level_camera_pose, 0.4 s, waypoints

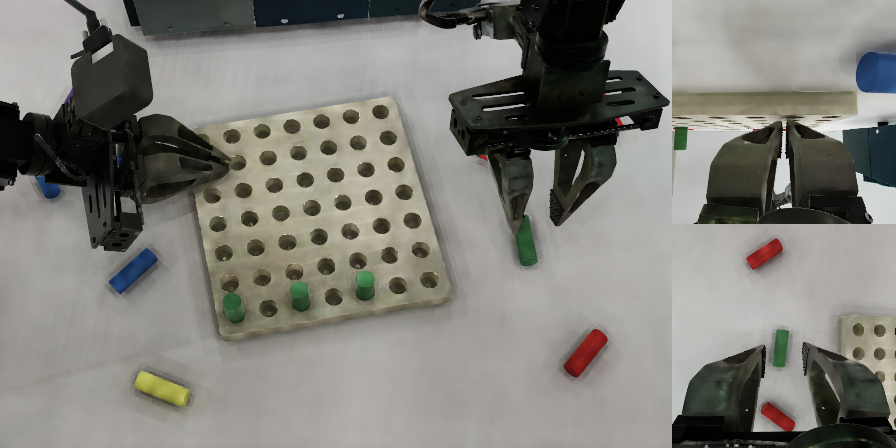R 153 653 310, -2 91 -42, -97 -12 -22, 31. L -100 675 363, 82 55 17, -20 0 98, 2. Camera 702, 0 91 42, 100 0 0
R538663327498591458403488478031 L475669341582555517480500598002

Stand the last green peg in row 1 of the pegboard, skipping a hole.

R537664329500591458402491480031 L475672339580558515481502598002
